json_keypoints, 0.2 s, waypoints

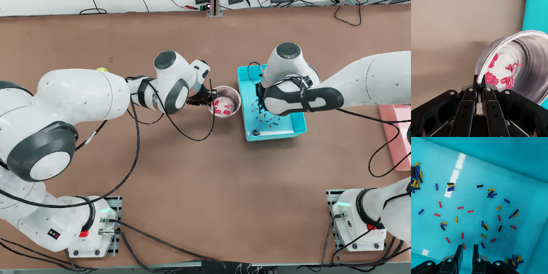R 421 -179 73, -4 2 -100, -93 -37 2, 18. L 418 47 113, 2 -35 -94, 6 -93 35, 6. Camera -20 55 1069, 30 1 -96, -3 -100 -2
{"right": {"points": [425.6, -181.2, 192.9, 439.1, -171.6, 72.5, 403.6, -185.5, 73.5]}, "left": {"points": [415.1, 88.9, 225.1, 418.6, 34.8, 117.3, 417.0, 58.9, 108.2]}}

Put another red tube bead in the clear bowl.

{"right": {"points": [434.9, -175.9, 150.9, 452.1, -168.8, 30.9, 417.1, -183.5, 31.0]}, "left": {"points": [415.1, 89.1, 225.0, 418.4, 37.5, 116.2, 417.1, 56.4, 109.1]}}
